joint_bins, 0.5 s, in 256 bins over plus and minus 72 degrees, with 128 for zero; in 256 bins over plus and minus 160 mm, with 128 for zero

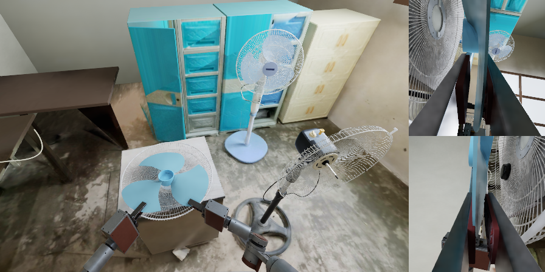R joints -86 94 62 -47 133 48 -57, 451 59 102, 48 88 2, 2 1 -100, 6. L joints -61 -80 118 -97 -5 -19 -88, 428 255 123, 88 -46 -8, 13 9 99, 8. Torso joints 71. Base. Camera 62 3 885, 71 0 -70, -1 -100 0

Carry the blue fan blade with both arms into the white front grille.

130 129 126 132 131 128 126 0 127 129 128 130 127 127 127 0 128 128 128 128
